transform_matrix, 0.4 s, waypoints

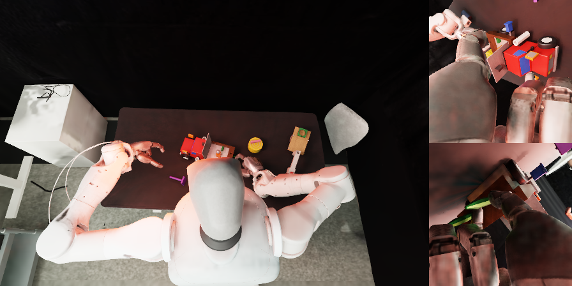R 358 -106 51, 24 67 -70, -94 33 0, 18, tips -49 -80 195, -47 -106 196, -28 -77 96, -8 -81 89, 9 -89 81. L 341 259 225, -32 -52 -79, 91 8 -41, 79, tips -63 49 197, -65 144 198, -29 79 95, -10 81 92, 9 88 82. Camera -14 21 1248, 38 -2 -92, -5 -100 0
right matrix: -0.232 -0.942 0.241 0.358 -0.665 0.335 0.668 -0.106 -0.710 -0.005 -0.704 0.051; gripper: 0.018; thumb: -0.049 -0.080 0.195; index: -0.047 -0.106 0.196; middle: -0.028 -0.077 0.096; ring: -0.008 -0.081 0.089; little: 0.009 -0.089 0.081
left matrix: -0.278 0.906 -0.318 0.341 0.852 0.080 -0.517 0.259 -0.443 -0.415 -0.795 0.225; gripper: 0.079; thumb: -0.063 0.049 0.197; index: -0.065 0.144 0.198; middle: -0.029 0.079 0.095; ring: -0.010 0.081 0.092; little: 0.009 0.088 0.082

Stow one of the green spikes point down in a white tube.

right matrix: -0.232 -0.943 0.239 0.356 -0.666 0.333 0.668 -0.106 -0.709 -0.004 -0.705 0.048; gripper: 0.000; thumb: -0.046 -0.085 0.192; index: -0.045 -0.100 0.193
left matrix: 0.003 0.976 -0.216 0.403 0.753 -0.144 -0.643 0.167 -0.658 -0.161 -0.735 0.249; gripper: 0.053; thumb: -0.058 0.062 0.197; index: -0.058 0.128 0.198
